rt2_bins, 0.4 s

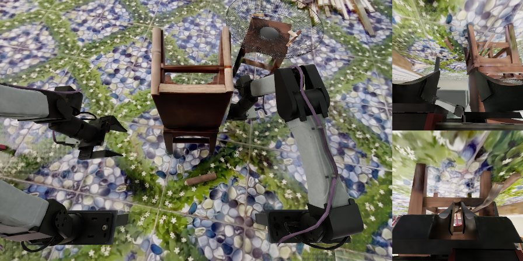R 434 -143 142, -6 32 -95, -99 -13 2, 14. L 253 250 317, -1 -35 -94, 100 0 -2, 86. Camera 45 -2 899, 40 -2 -92, 0 -100 2

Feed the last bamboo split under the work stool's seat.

0 129 128 128 128 128 128 255 129 129 128 129 127 128 0
